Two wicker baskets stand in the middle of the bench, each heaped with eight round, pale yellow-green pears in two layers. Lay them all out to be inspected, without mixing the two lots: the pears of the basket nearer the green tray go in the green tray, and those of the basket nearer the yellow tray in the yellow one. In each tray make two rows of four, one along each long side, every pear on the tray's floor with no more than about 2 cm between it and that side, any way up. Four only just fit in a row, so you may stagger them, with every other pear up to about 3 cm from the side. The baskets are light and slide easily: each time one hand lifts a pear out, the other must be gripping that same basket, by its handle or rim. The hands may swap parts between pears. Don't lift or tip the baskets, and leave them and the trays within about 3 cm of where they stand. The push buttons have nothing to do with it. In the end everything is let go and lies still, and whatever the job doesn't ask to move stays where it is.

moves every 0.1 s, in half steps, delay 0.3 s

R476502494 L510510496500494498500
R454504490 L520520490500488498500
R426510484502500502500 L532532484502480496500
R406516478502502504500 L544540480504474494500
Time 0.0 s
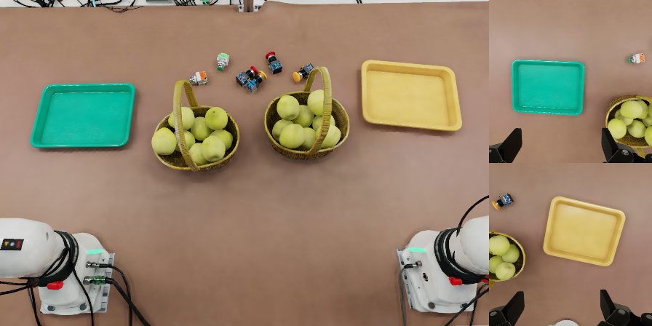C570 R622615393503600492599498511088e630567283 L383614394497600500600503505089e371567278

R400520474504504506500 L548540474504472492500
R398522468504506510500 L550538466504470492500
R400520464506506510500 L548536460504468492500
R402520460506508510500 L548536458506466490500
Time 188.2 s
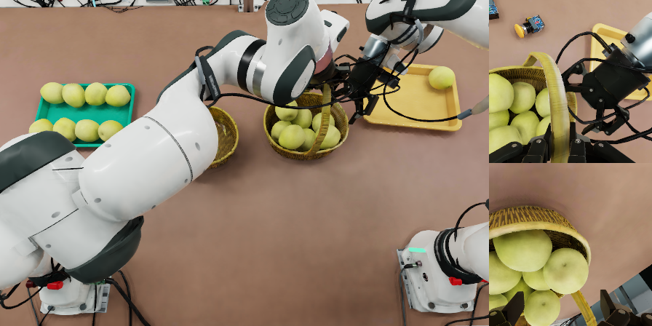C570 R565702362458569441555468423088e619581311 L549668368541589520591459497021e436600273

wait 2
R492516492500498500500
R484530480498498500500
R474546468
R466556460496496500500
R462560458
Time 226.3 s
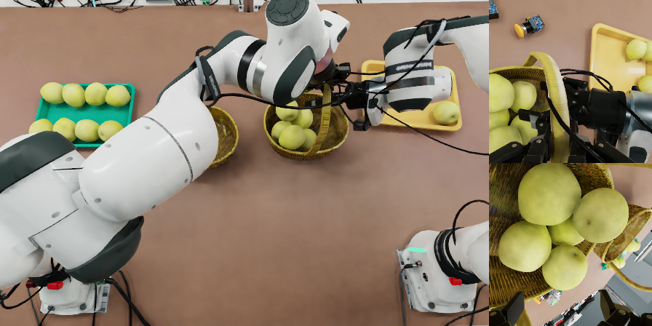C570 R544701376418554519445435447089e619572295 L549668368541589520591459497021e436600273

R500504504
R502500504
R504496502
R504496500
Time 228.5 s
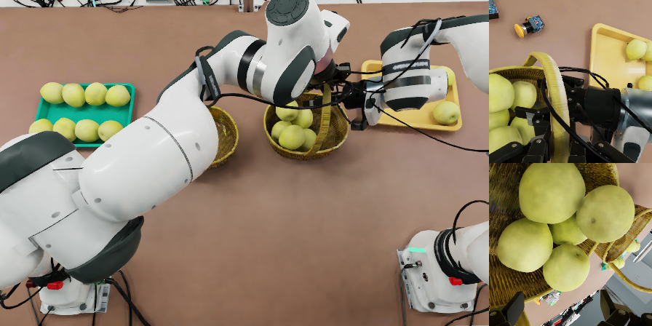C570 R542702377418554519446436446089e618573297 L549668368541589520591459497021e436600273

R486514498
R470526500
R452538504
R438552510
R432562518
R430568526
R438566528
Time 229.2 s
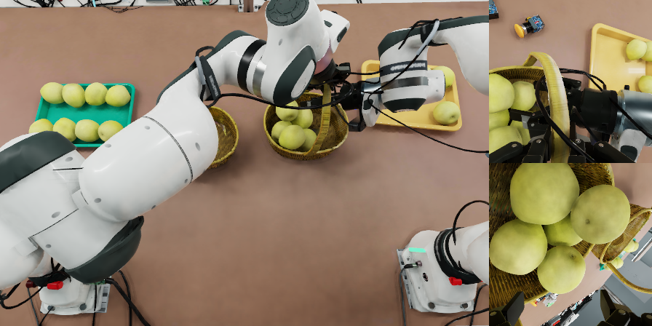C570 R539702376417553518446435446089e617574297 L549668368541589520591459497021e436600273

R446560530
R464548526
R476538522
R486528518
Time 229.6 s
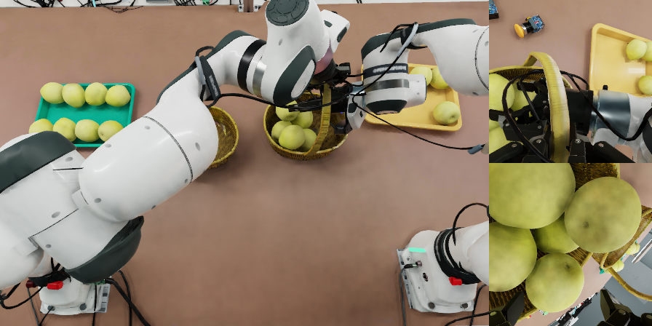C570 R531707376417553518447434446089e613577302 L549668368541589520591459497021e436600273

R490524516
R492522514
R492522512
R492522510
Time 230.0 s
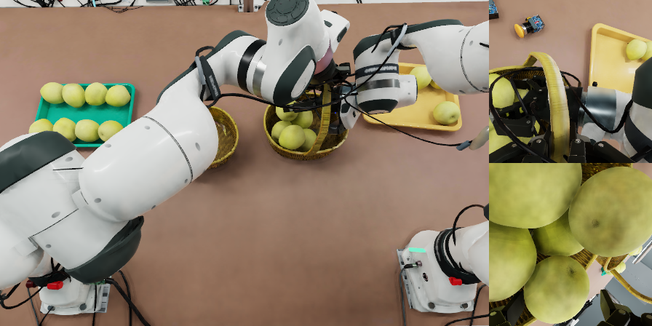C570 R528710378417553518447434446089e611579305 L549668368541589520591459497021e436600273

R492518506
R494512504502500498460
R498506502500500498460
R500500500500500500460
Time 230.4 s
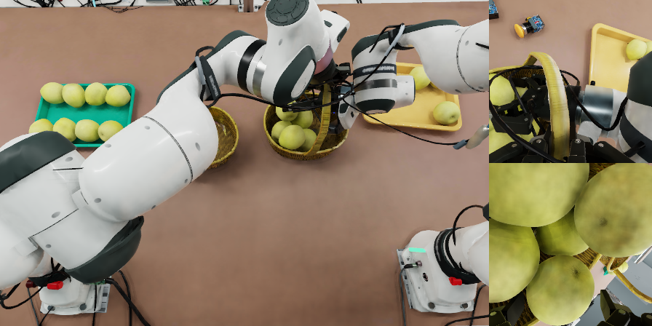C570 R528711379418554519446435446089e610580306 L549668368541589520591459497021e436600273

R504496500500502500460
R504496502500502500460
R502496500500500500460
R502496500
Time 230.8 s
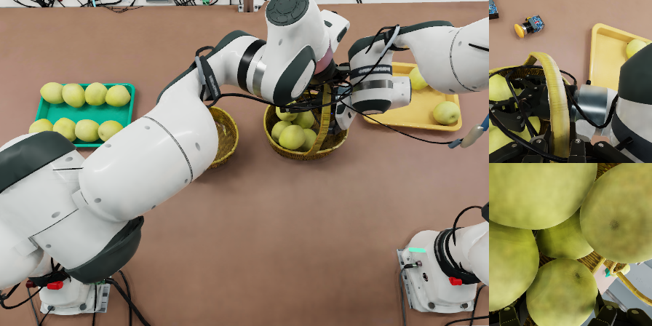C570 R527713379418554519445436446072e609581307 L549668368541589520591459497021e436600273

R502496500
R502496500
R502496500
R512478486
R520462472
R536440452
R550422434500500498490
R572428430500496492490
R588438432500494486490
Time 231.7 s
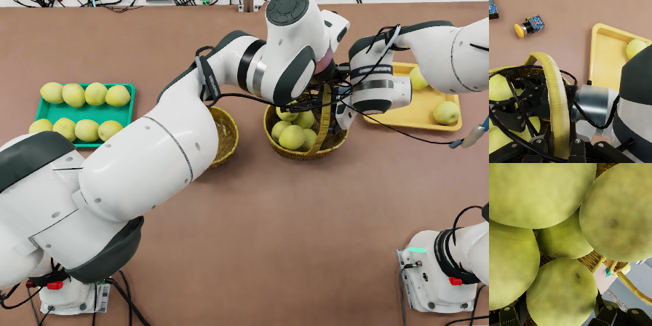C570 R527712379418554519445436446072e610580306 L549668368541589520591459497021e436600273

R602458442500490480490
R608472452500490476490
R608482458500490476490
R608486462498488476490
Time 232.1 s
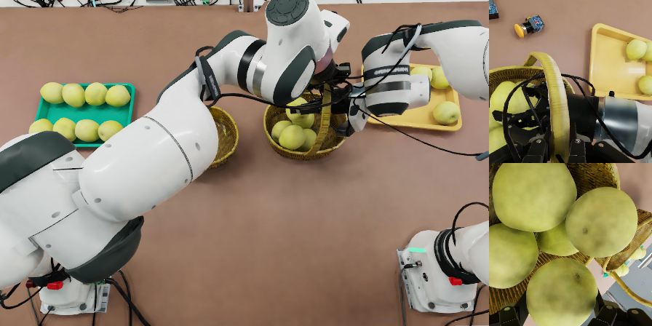C570 R536705374421558520443441444072e614574297 L549668368541589520591459497021e436600273

R606488464498488474490
R608488466498488474490
R584486468498490480490
R584484470498490480490
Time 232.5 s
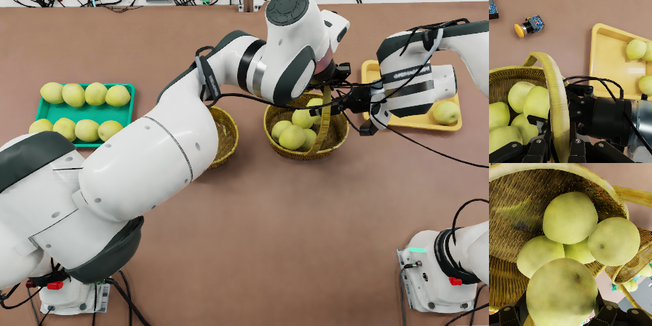C570 R549704371427566518439449440072e619570290 L549668368541589520591459497021e436600273

R588486472498488478490
R598486474496488476490
R580486474496492482490
R582486478496490480490
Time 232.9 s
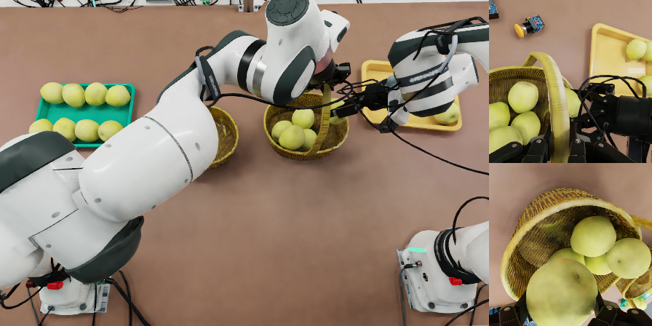C570 R564703370436576514436459435072e624568284 L549668368541589520591459497021e436600273

R586486478496488478490
R596486482496486476490
R578486480496490482490
R578484482494490482490
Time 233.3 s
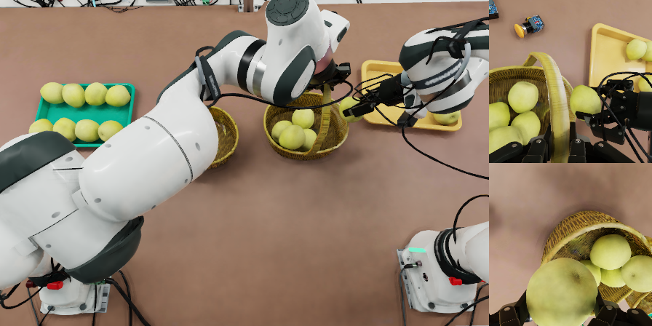C570 R575702371443581512436466431072e626567281 L549668368541589520591459497021e436600273

R580484484492488480490
R590484490492488476490
R572482490492490482490
R574484496492490484490
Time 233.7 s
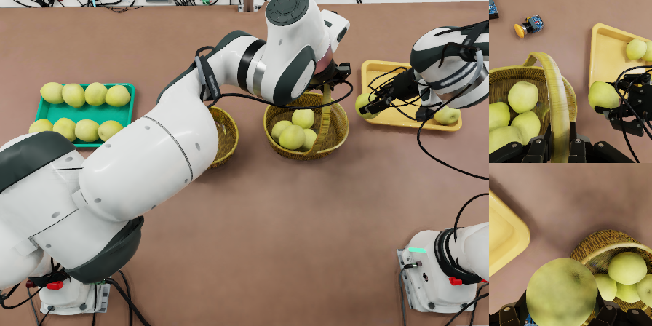C570 R589701373454588510437475426072e629566278 L549668368541589520591459497021e436600273

R578488500492488482490
R588492506490488480490
R572494502490492482490
R576504502490492484490
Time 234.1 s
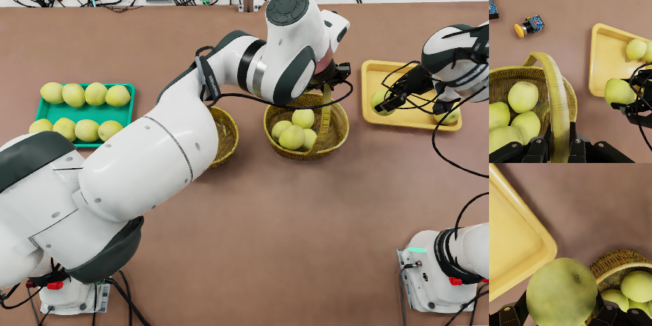C570 R601700375463593507440482422072e631566277 L549668368541589520591459497021e436600273

R580514502488492482490
R592522504488490480490
R576522504488492484490
R578530506488492486490
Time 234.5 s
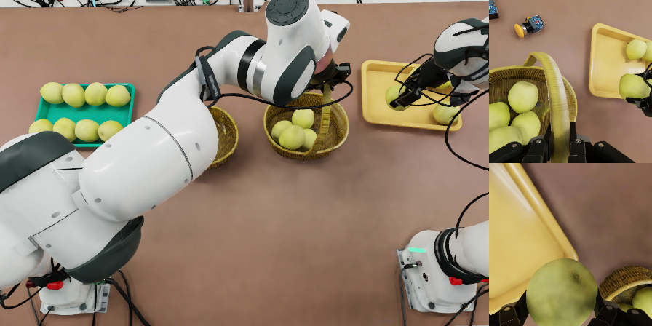C570 R612699378471595506442487419072e632566278 L549668368541589520591459497021e436600273

R582536504486492486490
R594542504486490484490
R580536502488490486490
R580540502488490488490
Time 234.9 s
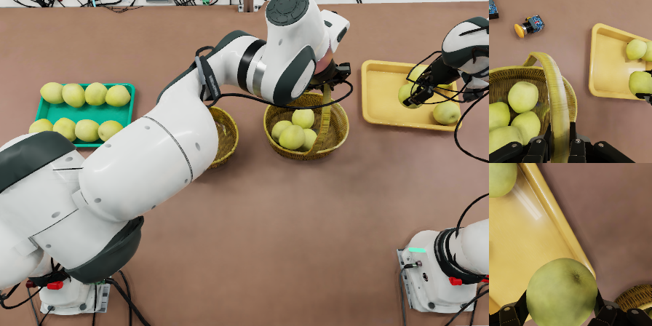C570 R622700380477597504444490418072e633567280 L549668368541589520591459497021e436600273

R578542500490488490490
R576542498490490490490
R570544498490490490490
R560544498490492490490
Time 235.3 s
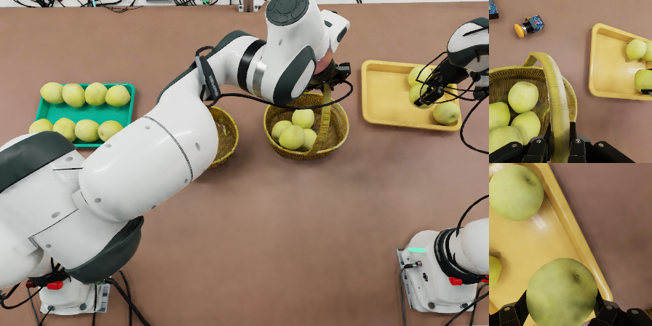C570 R633704382483598502445492417072e634568286 L549668368541589520591459497021e436600273

R548540496492492490490
R534538494492492490490
R524536492492492490490
R518532492492492490490
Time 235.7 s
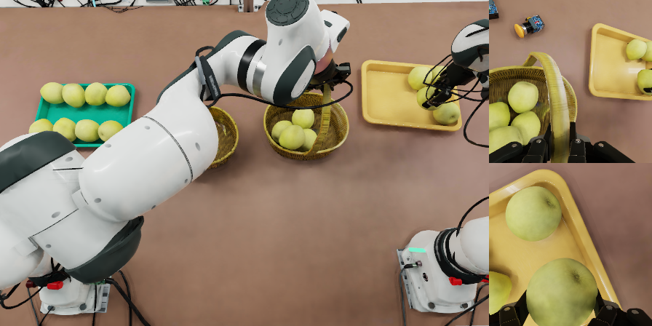C570 R642709383486599499448492415072e635570292 L549668368541589520591459497021e436600273

R516530492494492492490
R512530492494492492490
R510530490494494492490
R508528490492494492490
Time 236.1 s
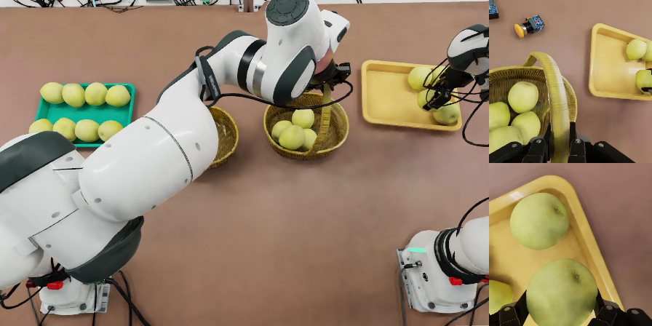C570 R645713384489599498449493414072e635571295 L549668368541589520591459497021e436600273

R508524490492494494490
R506518490494496494490
R508514492494496494490
R506510490494496494490
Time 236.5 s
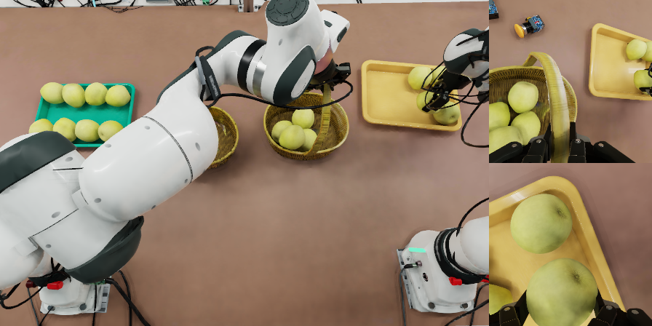C570 R645715384491600498450493414072e635572297 L549668368541589520591459497021e436600273

R506510490494496496490
R506510490494498496490
R506510490494498496490
R504508492
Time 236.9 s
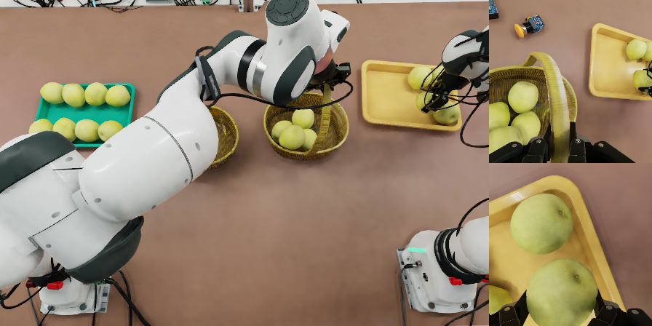C570 R646716384491600497451493413072e635572298 L549668368541589520591459497021e436600273

R502504494
hold
hold
R500496498
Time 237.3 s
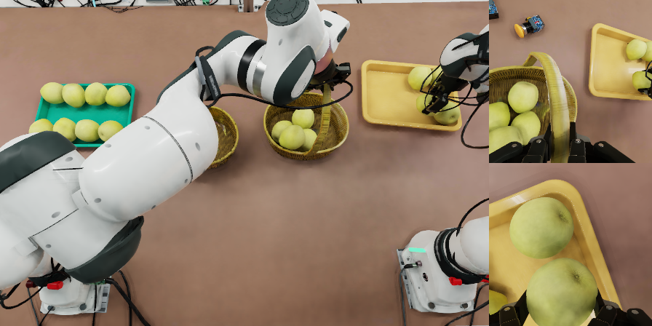C570 R646718383493600495453493412072e635573299 L549668368541589520591459497021e436600273

hold
hold
hold
R500510494
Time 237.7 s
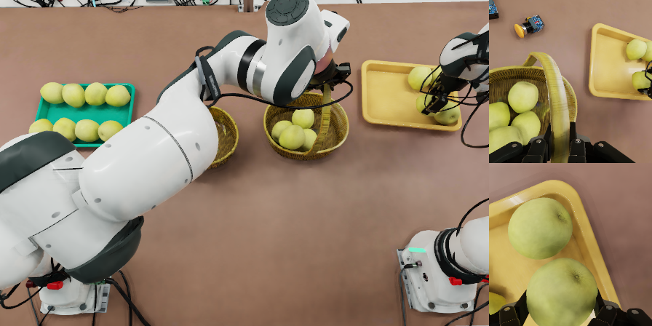C570 R646718383493600494452492413072e635573299 L549668368541589520591459497021e436600273

R498524490
R498536490
R496546490
R498546494
R496542496
R494528498
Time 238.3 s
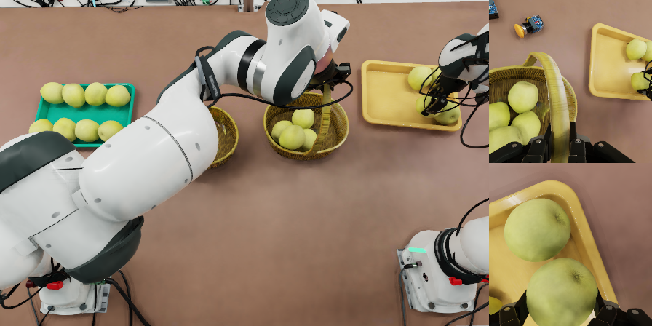C570 R646720382494600493452491413072e635573300 L549668368541589520591459497021e436600273

R494518500
R494510500
R494506500
R494506500
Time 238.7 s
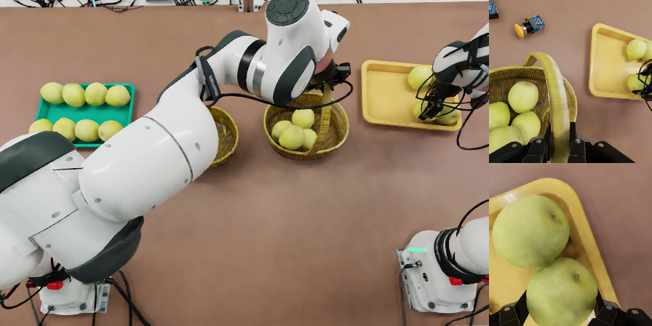C570 R647725381495600492452491413072e634575304 L549668368541589520591459497021e436600273

R494506500
R494506498504500504517
R494504498502500502517
R496502498502498502517
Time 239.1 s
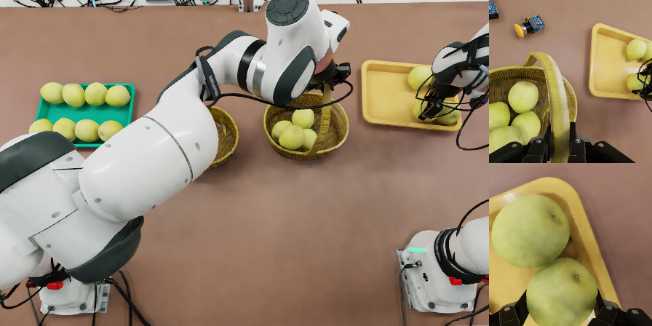C570 R647725381495600493452491413072e634575304 L549668368541589520591459497021e436600273

R498500500502498502512
hold
hold
hold
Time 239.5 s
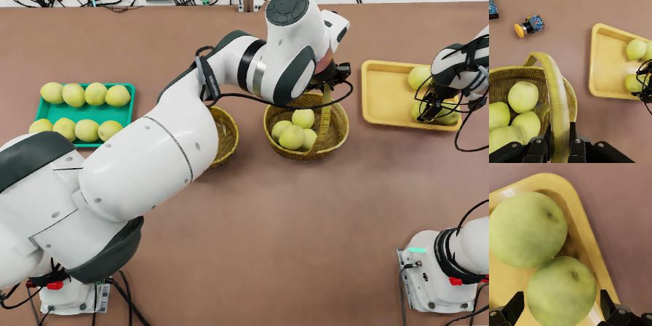C570 R646726381494600494452492413088e634575304 L549668368541589520591459497021e436600273

hold
hold
hold
hold
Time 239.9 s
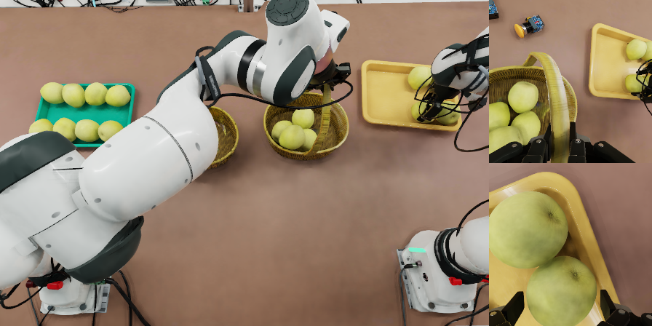C570 R646726381493600495452492413088e635575304 L549668368541589520591459497021e436600273

R500484500500494504500
R502468502500486508500
R500450502500480512500
R498434502500476516500
R488436500502478514500
R478446498502480514500
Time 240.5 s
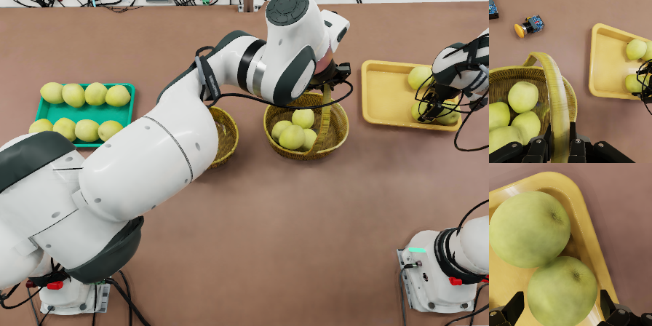C570 R646725381492600495456492411088e635575303 L549668368541589520591459497021e436600273

R456458492502476514500
R438466486502472516500
R422470480504468520500
R412468476504464522500
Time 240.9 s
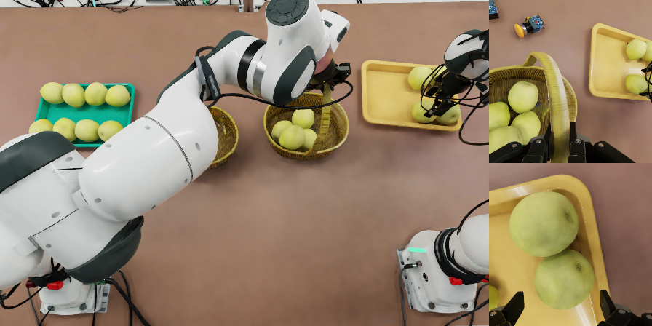C570 R645718382486599495467491406088e636573299 L549668368541589520591459497021e436600273

R430472474504472518500
R428470474506472518500
R422468474508470518500
R432470476506474516500
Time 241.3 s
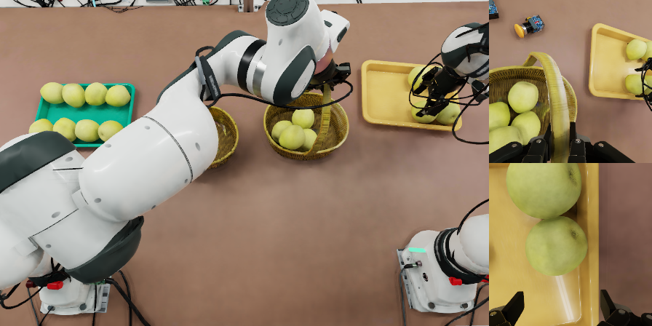C570 R634716381477597495484491402088e635572297 L549668368541589520591459497021e436600273

R424470476506472516500
R418468476508470518500
R424472478508472516500
R418472476508472518500
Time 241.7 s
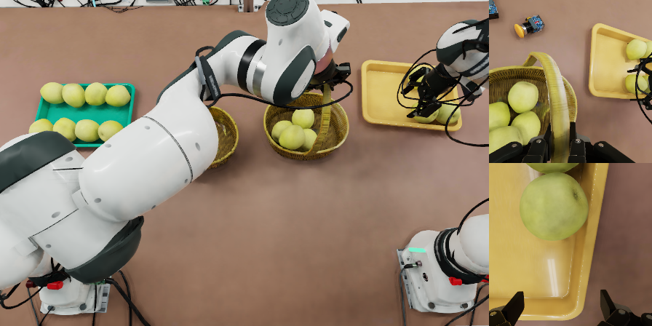C570 R623713379470595495499494400088e634571295 L549668368541589520591459497021e436600273

R412470476510470518500
R422472478510474516500
R416472478510472516500
R412472478512470518500
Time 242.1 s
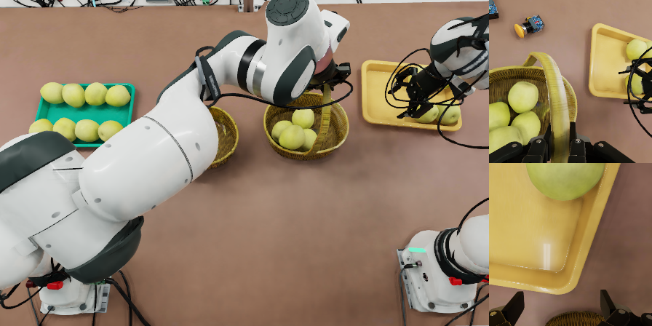C570 R612711377462592495514500401088e632570293 L549668368541589520591459497021e436600273

R418474478512474518500
R414476478512474518500
R410478476514472518500
R416480478512474516500
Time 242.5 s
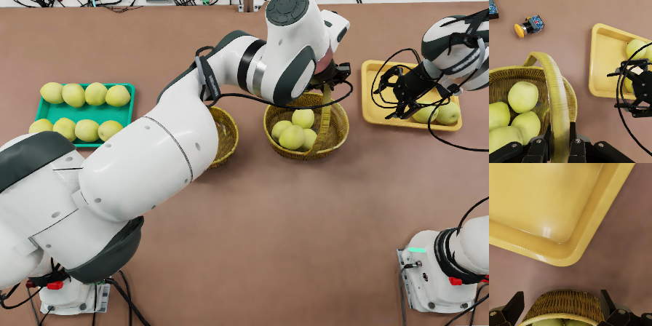C570 R600709376455589494528508404088e630570292 L549668368541589520591459497021e436600273

R410482478514474516500
R408484478514474518500
R410488480514474516500
R408494480514474516500
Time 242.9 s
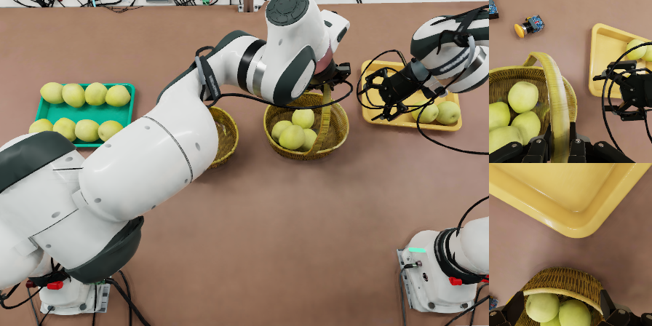C570 R587707374448585495539518410088e629570291 L549668368541589520591459497021e436600273

R406500482516474516500
R406504484516476516500
R410512488514478514500
R420516492512482512500
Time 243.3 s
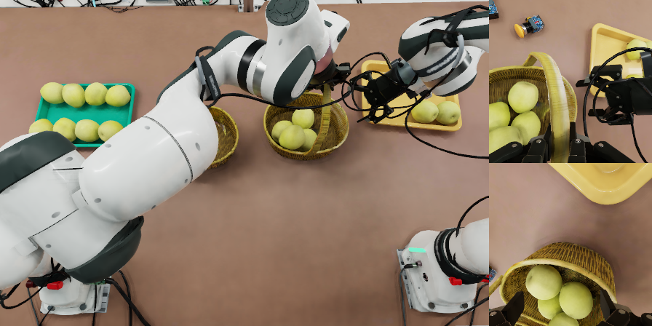C570 R574705371441581494548530418088e627570291 L549668368541589520591459497021e436600273

R430516498512484510500
R438514504510488510500
R448512508508490508500
R456510510506492506500
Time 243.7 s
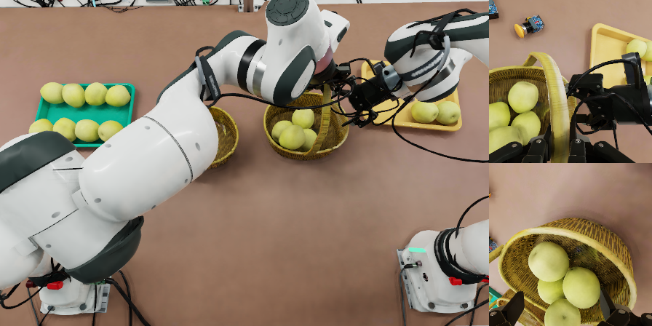C570 R563706368436577494554539425088e625570292 L549668368541589520591459497021e436600273

R460510510504494506500
R462508512504494504500
R464508510504494504500
R464508510504496504500
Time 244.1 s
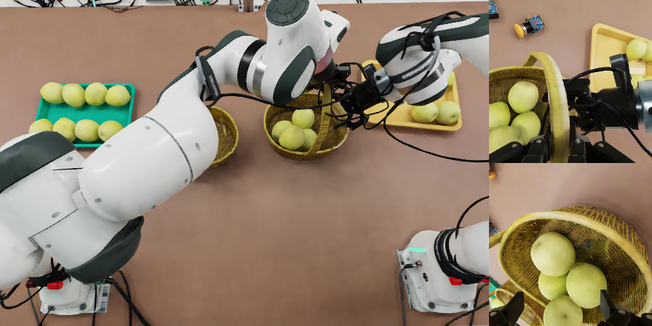C570 R556707367433574494557545431088e623571294 L549668368541589520591459497021e436600273

R464510510502496504500
R470510510
R476508512
R480506512
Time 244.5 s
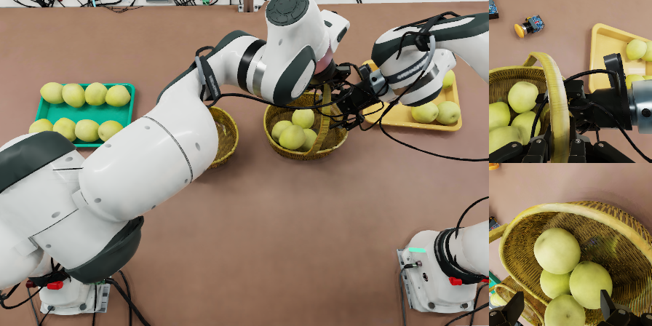C570 R553707367432573494558548434088e622572295 L549668368541589520591459497021e436600273

R482506512
R482504512
R484504510
R486504510
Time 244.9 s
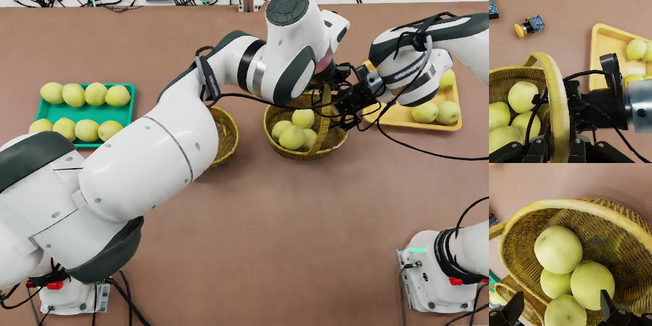C570 R552708366432573493558548434088e622572297 L549668368541589520591459497021e436600273

R490506508
R496504506
hold
R504498500
